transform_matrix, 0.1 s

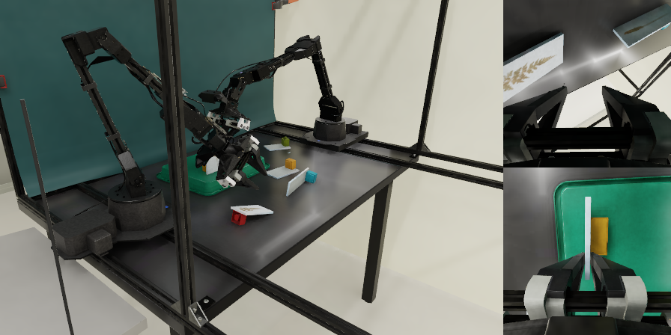R 84 87 126, -1 41 -91, 100 0 -1, 5. L -149 184 98, -39 -55 -74, 15 -83 53, 44. Camera -745 899 493, 61 -71 -36, -76 -65 0
right matrix: 0.008 1.000 -0.011 0.084 0.912 -0.003 0.409 0.087 0.409 -0.013 -0.912 0.126; gripper: 0.005
left matrix: 0.909 0.152 -0.387 -0.149 -0.093 -0.832 -0.547 0.184 -0.405 0.533 -0.743 0.098; gripper: 0.044

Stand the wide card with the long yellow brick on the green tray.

right matrix: 0.007 1.000 -0.015 0.082 0.917 -0.001 0.399 0.084 0.398 -0.017 -0.917 0.119; gripper: 0.000
left matrix: 0.935 -0.164 -0.313 -0.156 -0.337 -0.679 -0.652 0.212 -0.106 0.716 -0.690 0.100; gripper: 0.049
